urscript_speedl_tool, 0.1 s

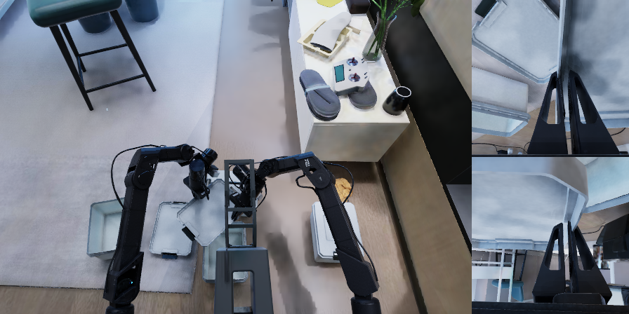R -18 1051 385, -42 81 -41, 70 0 -72, 4. L -172 1054 474, -11 98 -17, 70 -5 -71, 4. Camera 1291, -1 85 53, 100 2 0

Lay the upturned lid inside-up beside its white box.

speedl(in_tool([0.000, 0.000, 0.000, 0.00, 0.00, 0.00]), a=5) # right
rq_move(255) # right
speedl(in_tool([0.000, 0.000, 0.000, 0.00, 0.00, 0.00]), a=5) # left
rq_move(255) # left
